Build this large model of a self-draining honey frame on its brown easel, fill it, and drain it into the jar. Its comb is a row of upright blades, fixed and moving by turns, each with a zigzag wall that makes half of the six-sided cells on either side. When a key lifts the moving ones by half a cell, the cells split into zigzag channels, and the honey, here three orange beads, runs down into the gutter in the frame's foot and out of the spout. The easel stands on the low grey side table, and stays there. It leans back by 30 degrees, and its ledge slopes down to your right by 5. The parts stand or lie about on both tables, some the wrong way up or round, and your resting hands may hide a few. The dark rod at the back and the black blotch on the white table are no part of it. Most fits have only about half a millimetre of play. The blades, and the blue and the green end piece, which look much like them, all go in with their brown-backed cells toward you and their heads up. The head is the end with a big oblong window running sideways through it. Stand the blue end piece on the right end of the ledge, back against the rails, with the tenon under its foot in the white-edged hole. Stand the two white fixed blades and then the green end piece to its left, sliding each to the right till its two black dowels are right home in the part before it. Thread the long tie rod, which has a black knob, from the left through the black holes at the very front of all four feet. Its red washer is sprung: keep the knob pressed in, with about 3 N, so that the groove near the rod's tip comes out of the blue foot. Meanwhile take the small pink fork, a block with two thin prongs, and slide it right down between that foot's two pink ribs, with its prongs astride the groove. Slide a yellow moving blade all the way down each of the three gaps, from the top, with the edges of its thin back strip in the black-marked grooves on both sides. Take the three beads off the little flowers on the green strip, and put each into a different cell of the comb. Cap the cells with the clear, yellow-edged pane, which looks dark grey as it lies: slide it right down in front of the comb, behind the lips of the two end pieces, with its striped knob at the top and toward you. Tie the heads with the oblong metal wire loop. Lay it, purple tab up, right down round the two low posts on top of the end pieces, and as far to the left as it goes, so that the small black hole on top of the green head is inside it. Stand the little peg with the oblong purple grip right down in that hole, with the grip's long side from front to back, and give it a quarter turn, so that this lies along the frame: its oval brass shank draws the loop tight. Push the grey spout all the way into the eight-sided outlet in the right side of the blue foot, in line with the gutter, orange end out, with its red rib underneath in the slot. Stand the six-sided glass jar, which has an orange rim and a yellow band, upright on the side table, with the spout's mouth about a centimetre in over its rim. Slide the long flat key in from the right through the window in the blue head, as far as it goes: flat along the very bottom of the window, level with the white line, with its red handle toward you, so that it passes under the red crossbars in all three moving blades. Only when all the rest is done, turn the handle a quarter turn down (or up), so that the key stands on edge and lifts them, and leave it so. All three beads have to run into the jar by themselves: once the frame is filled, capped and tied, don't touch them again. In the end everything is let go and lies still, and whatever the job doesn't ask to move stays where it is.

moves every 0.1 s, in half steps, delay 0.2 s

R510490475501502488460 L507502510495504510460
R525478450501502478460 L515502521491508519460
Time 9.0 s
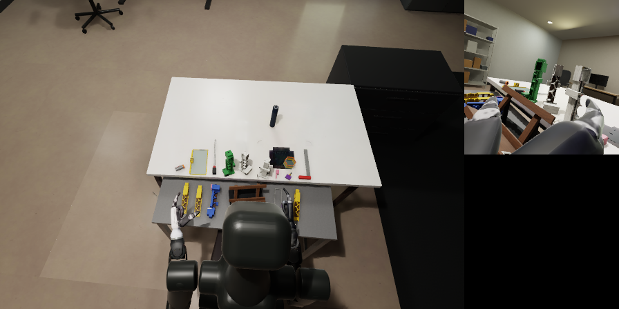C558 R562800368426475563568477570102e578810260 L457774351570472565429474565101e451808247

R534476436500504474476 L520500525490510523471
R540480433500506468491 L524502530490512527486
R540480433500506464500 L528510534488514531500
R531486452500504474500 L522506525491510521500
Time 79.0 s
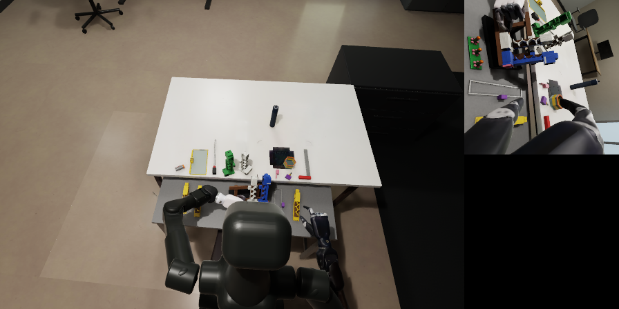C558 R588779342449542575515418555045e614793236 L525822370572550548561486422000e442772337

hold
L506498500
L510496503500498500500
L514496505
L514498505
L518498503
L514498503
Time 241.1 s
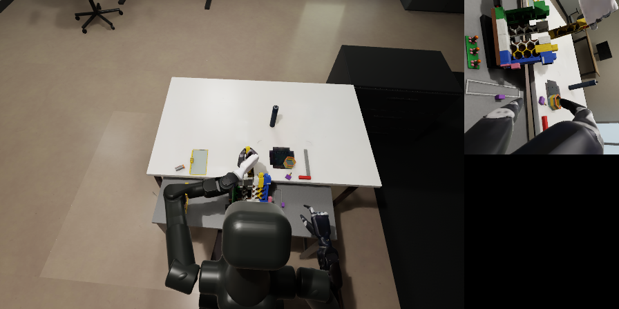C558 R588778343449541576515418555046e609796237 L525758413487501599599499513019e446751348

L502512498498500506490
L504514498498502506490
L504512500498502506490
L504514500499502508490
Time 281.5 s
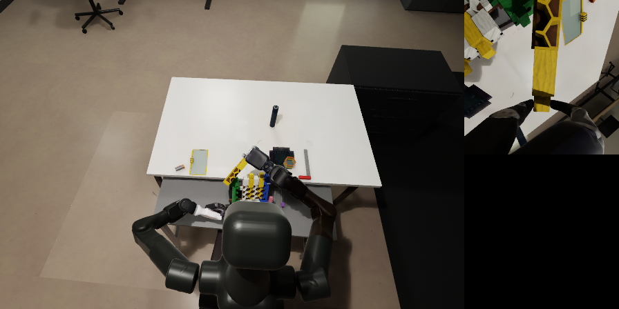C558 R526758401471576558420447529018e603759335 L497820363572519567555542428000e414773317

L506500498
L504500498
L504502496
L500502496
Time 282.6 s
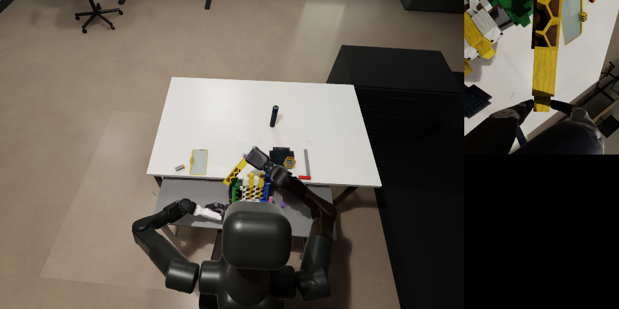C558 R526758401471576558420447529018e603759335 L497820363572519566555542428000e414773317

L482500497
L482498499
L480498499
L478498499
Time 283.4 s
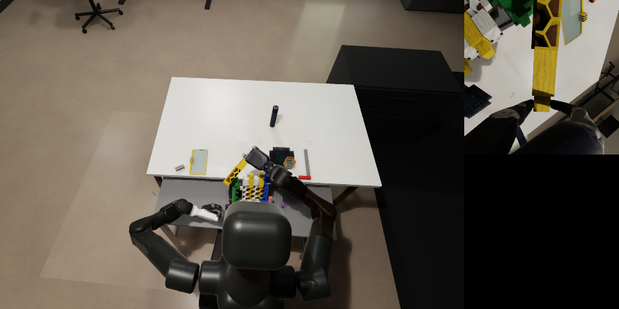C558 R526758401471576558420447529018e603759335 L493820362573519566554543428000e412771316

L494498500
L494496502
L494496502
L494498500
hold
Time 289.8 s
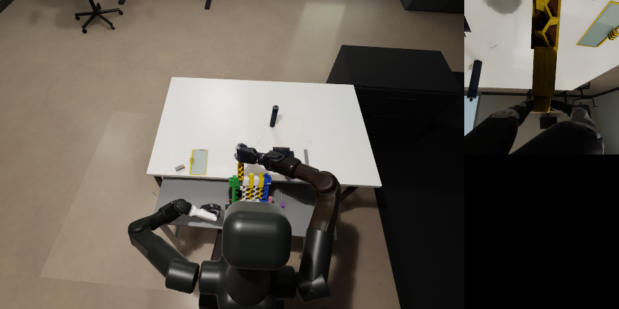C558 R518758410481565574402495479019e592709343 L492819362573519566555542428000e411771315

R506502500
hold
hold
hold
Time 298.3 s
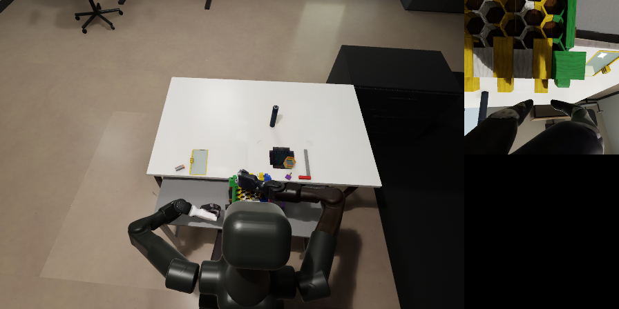C558 R520779387481569570402489485022e607736339 L492819362573519566555542428000e411771315

R533496480476518524500e540538473
R538518473471520522500
R538522473469520522500
R534514476472520524500
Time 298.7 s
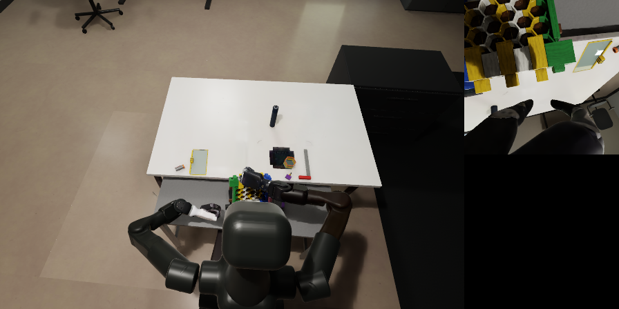C558 R525776383477576561404471500022e614740335 L492819362573519566555542428000e411771315

R534516476473520522500e534552464
R532522474471518522500e531562460
R532532470468518524500
R532540468467518522500
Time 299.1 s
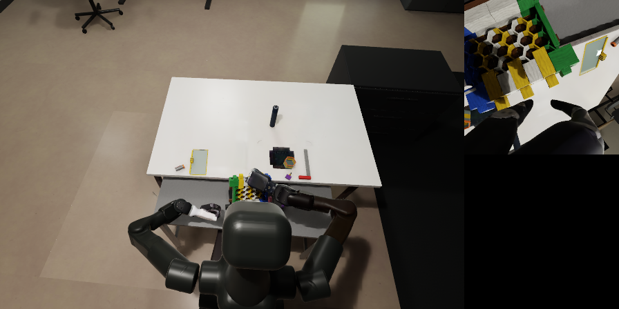C558 R530775380470580551413455519022e620747329 L492819362573519566555542428000e411771315

R532532472471518522500
R532532474472518524500e521568448
R532532472472520524500e516578443
R528550464468518524500
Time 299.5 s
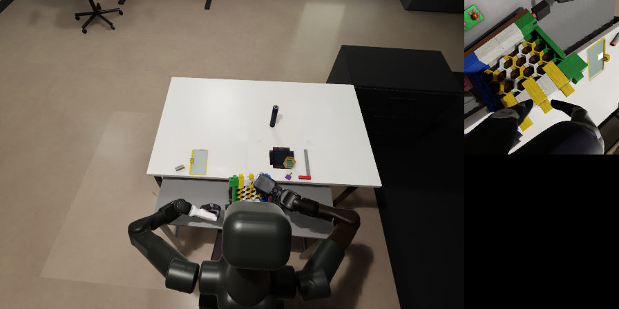C558 R536779376462583541425446538022e624757322 L492819362573519566555542428000e411771315

R521556460466516524500
R524546468470518524500
R526542470472518524500e501572432
R528546468472518524500e495578424
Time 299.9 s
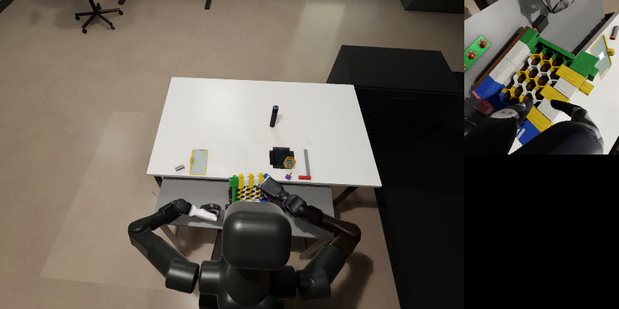C558 R541787371452583529440445558022e626768311 L492819362573519566555542428000e411771315

R521560460468516526500
R519568457466516526500
R524558470470518526500
R524560470470518526500e481560425
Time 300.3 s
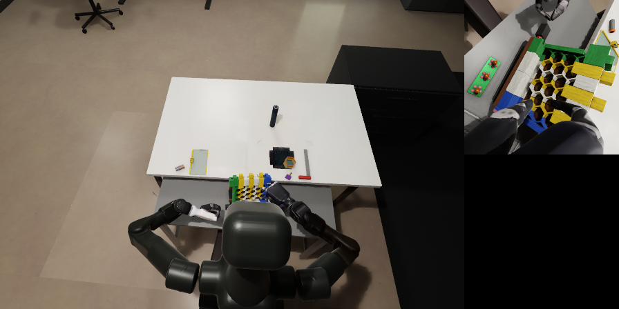C558 R546794366441578522458447574022e626779299 L492819362573519566555542428000e411771315

R520560469470516526500e475562422
R513568459468516528500
R513570459468516526500
R520566467470518526500
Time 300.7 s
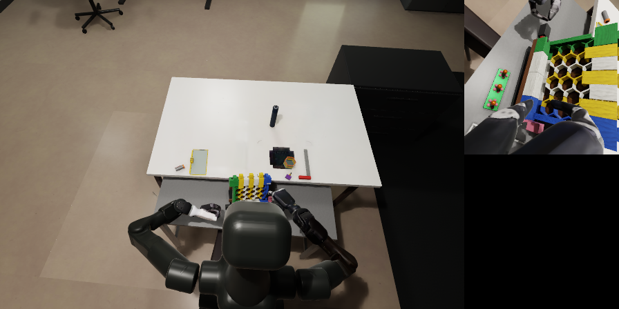C558 R551804362430570516477457587022e624788286 L492819362573519566555542428000e411771315

R522566468472518526500e473536434
R520568469472516526500e470534436
R512566467474514524500
R506552474481510517500
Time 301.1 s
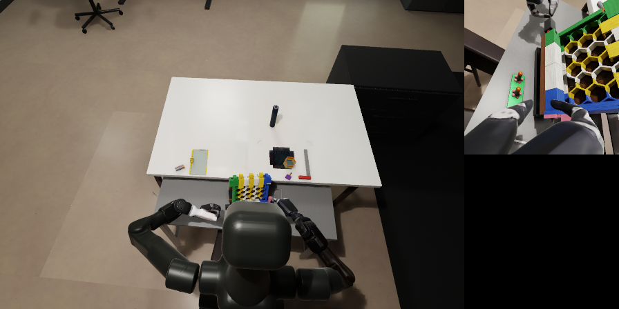C558 R557815358421560514495471596022e621793275 L492819362573519566555542428000e411771315

R499538484487508513500
R493532490491506511500
R489526493493504511500
R491522493495502508500
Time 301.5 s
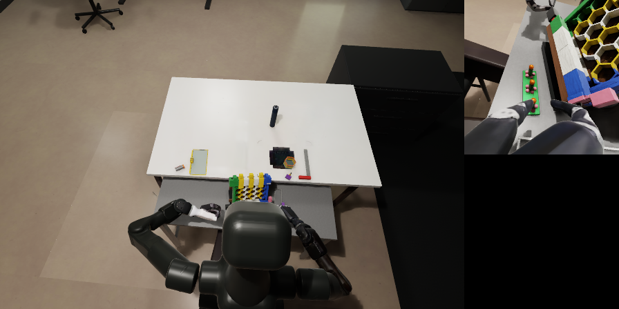C558 R558824354417555513503481598022e617797269 L492819362573519566555542428000e411771315

R492516495496502506500
R492512497496502506500
R490512495496500506500
R492512495496500506500
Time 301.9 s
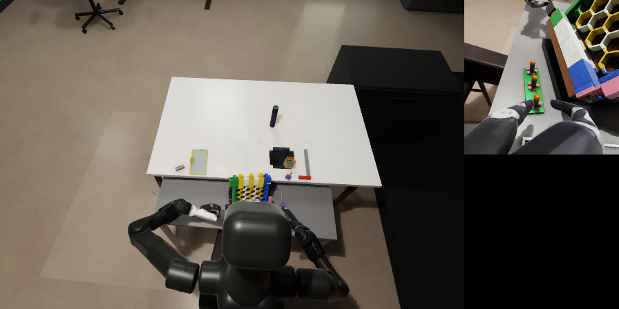C558 R558828353416552514506484599022e615798268 L492819362573519566555542428000e411771315

R492512495494502506500
R494506496e485510493
R494500498
R494500498
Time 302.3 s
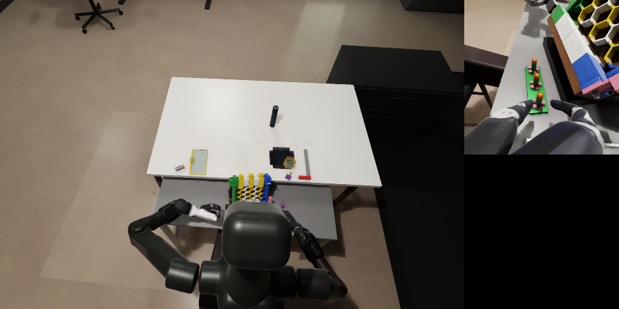C558 R557831353415550513508487599022e614799267 L492819362573519566555542428000e411771315

R494500498
R496500498
hold
hold
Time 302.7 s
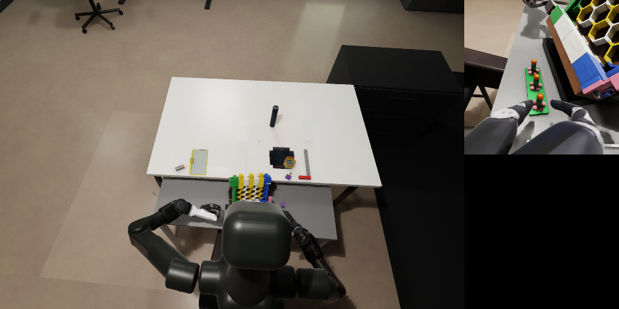C558 R557831353414550514508487599022e613800267 L492819362573519566555542428000e411771315

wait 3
R494504500
R490506503
R486506505502500498500
R484506505
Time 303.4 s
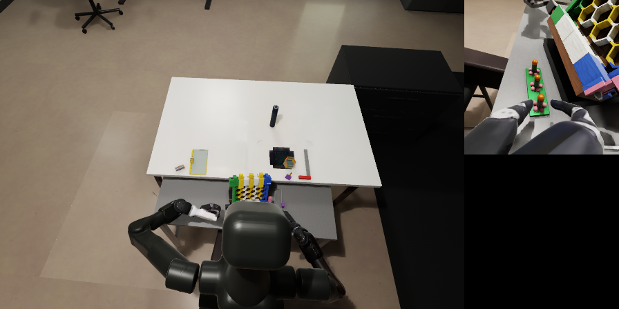C558 R556832352414550513508488599022e612800267 L492819362573519566555542428000e411771315

R486504505
R488504505
R494502504
R498500504
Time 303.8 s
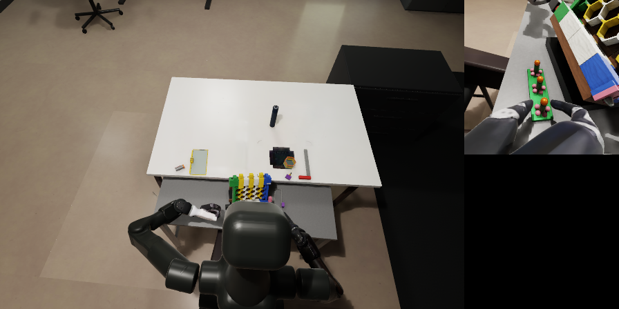C558 R553833352414550512507487599022e610801267 L492819362573519566555542428000e411771315

R500500504502502500479
R500498502502500500479
hold
hold
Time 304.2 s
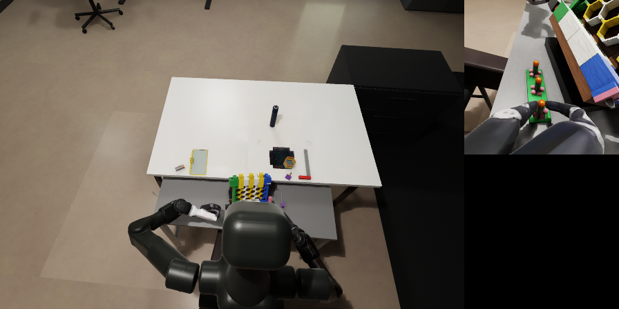C558 R553833352414550513508487599008e610801267 L492819362573519566555542428000e411771315

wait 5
R502494500
R504486502498502500497
R504480494
R503476488
R501486490
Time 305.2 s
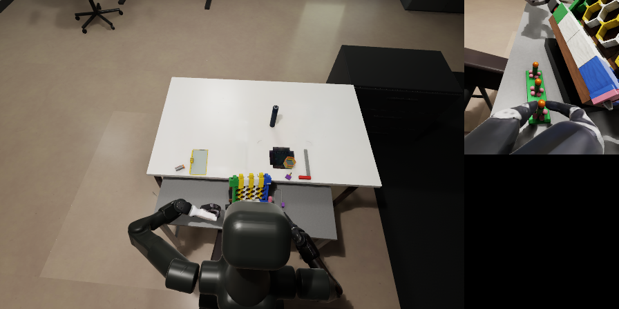C558 R553831353415551514508487599008e610801267 L492819362573519566555542428000e411771315

R504498494
R504504496
R504504496
R502502496
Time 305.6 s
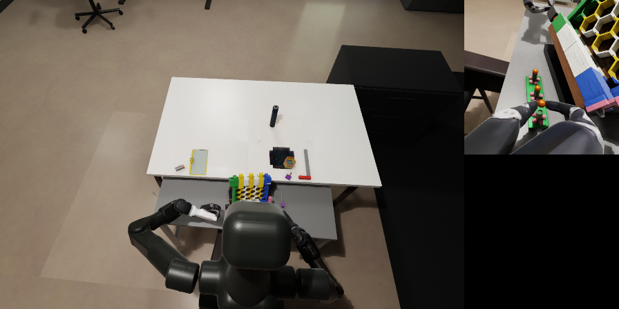C558 R552829352415550514508486599008e611801267 L492819362573519566555542428000e411771315

R502502496
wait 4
R495482516514500493497
R488466531527502486497
R484456537535502484497
R480454537533500486497
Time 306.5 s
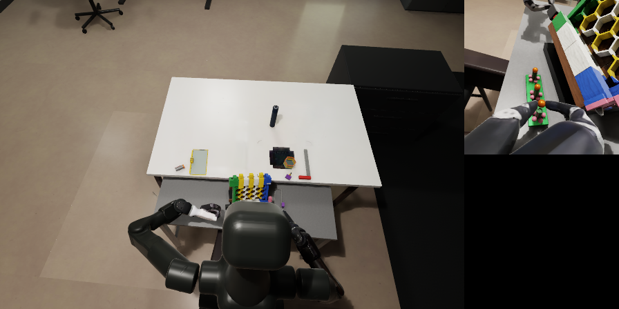C558 R553827354418554518508479597008e611801267 L492819362573519566555542428000e411771315

R482454537533502486497
R485454539535502484497e471514514
R482454537533502486497e467516514
R478454536533502488497
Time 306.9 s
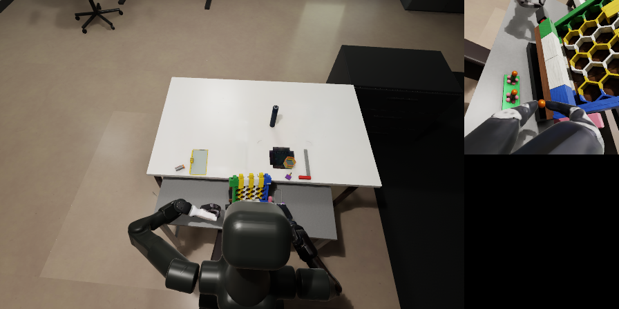C558 R552820361426558533505456590008e609802270 L492819362573519566555542428000e411771315

R478454536533500486497
R480454537533500486497
R481452539535500486497e472508526
R480454537535498486497e470510526
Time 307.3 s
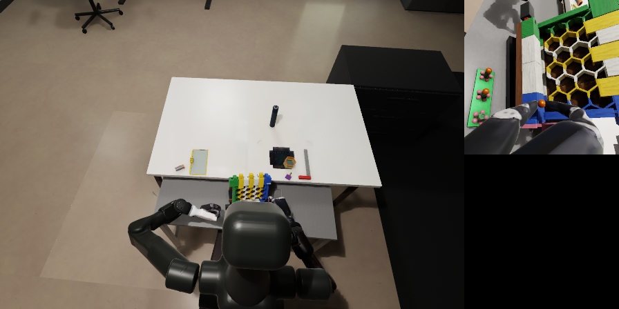C558 R550811368433557547501437578008e605804273 L492819362573519566555542428000e411771315

R484474529524500492497
R490494523512500495497
R493502518508500495497
R495500516508498497497
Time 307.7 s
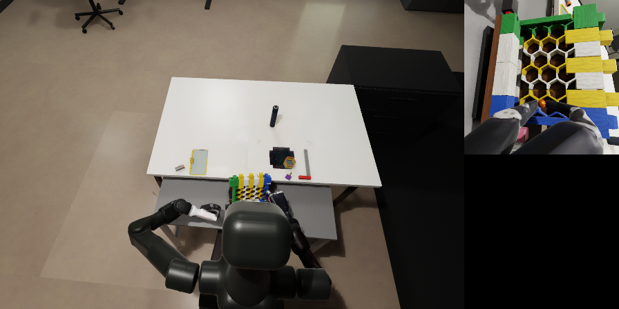C558 R548807373437554556496426567008e601804276 L492819362573519566555542428000e411771315

R493502517508498497497
R495502516508500495497
R493500511506500496497
R492498505
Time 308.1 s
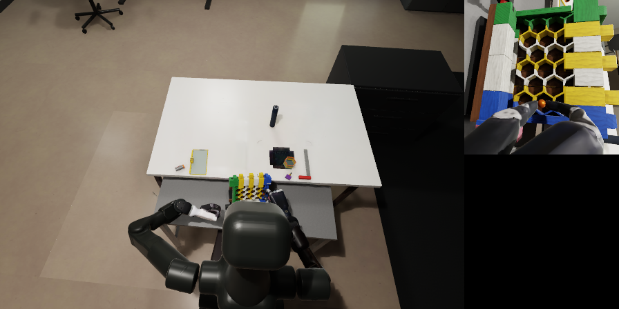C558 R549808376439553559494423564008e601804278 L492819362573519566555542428000e411771315

R492498503
R494498502
R494496500
R494496500
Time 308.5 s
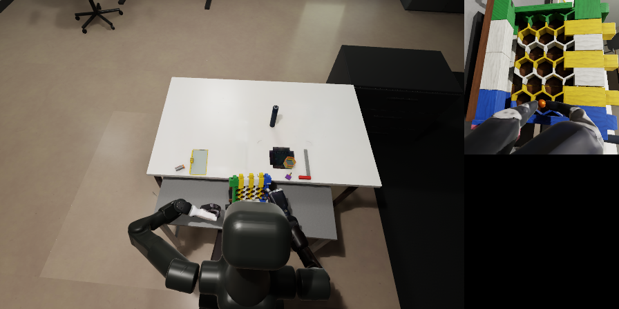C558 R548808377439553559494423563008e600804279 L492819362573519566555542428000e411771315

R494498500
R496498500
hold
hold
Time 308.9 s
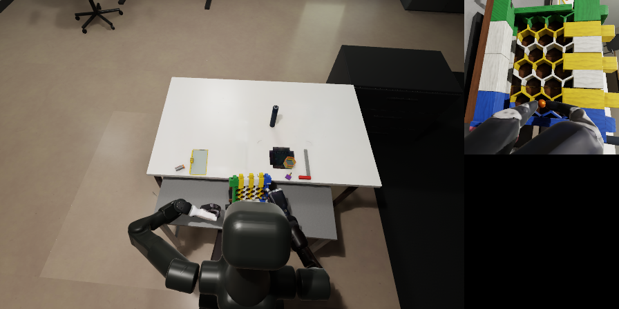C558 R548807377439553559493422562008e600804280 L492819362573519566555542428000e411771315

hold
R500504504
R501510508
R501512510
R501512510
R500506506
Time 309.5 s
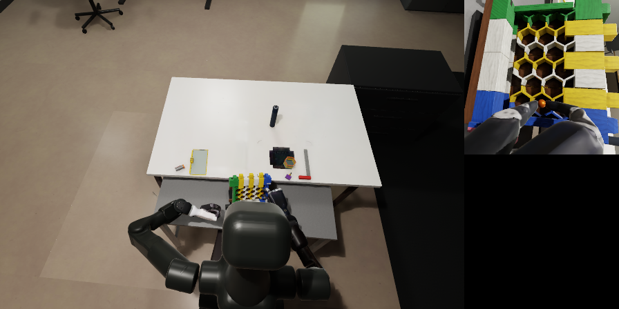C558 R548809378439553559493422562008e600804280 L492819362573519566555542428000e411771315

hold
hold
hold
hold
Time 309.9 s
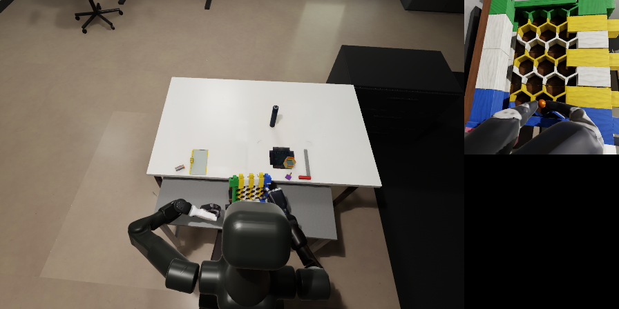C558 R548810379439553559493422562008e600804281 L492819362573519566555542428000e411771315

R500500500500498502519
R500500500500500502519
R502502502500500500509
hold
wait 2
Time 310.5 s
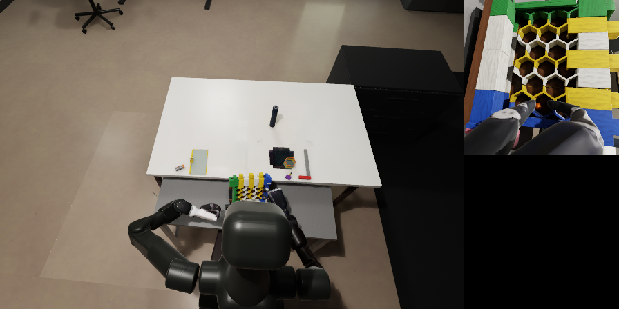C558 R547810379439552559493422562015e600804281 L492819362573519566555542428000e411771315

hold
hold
hold
hold
